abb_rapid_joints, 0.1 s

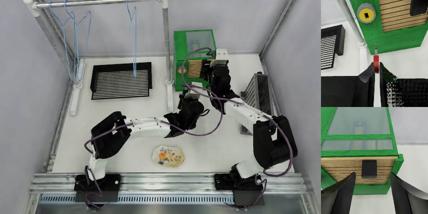R joints 19 87 52 28 19 2, 467 -206 235, 99 0 -13, 0 -100 -1, 56. L joints -65 115 77 21 -62 -6, 349 -91 188, 99 -5 -14, -7 -99 -14, 8. Camera -174 -13 980, 50 4 -87, 0 -100 -4
T_ROB_R: MoveAbsJ [18.9,86.9,52.0,27.7,18.7,2.0], vmax, fine, tool0;
T_ROB_R: g_MoveTo 55.7;
T_ROB_L: MoveAbsJ [-64.8,115.2,77.3,21.1,-62.2,-5.5], vmax, fine, tool0;
T_ROB_L: g_MoveTo 7.6;

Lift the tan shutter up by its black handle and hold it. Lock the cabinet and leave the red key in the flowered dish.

T_ROB_R: MoveAbsJ [19.7,82.0,48.2,26.7,17.8,2.4], vmax, fine, tool0;
T_ROB_R: g_MoveTo 55.6;
T_ROB_L: MoveAbsJ [-68.3,110.4,70.9,15.3,-59.1,-6.9], vmax, fine, tool0;
T_ROB_L: g_MoveTo 0.0;
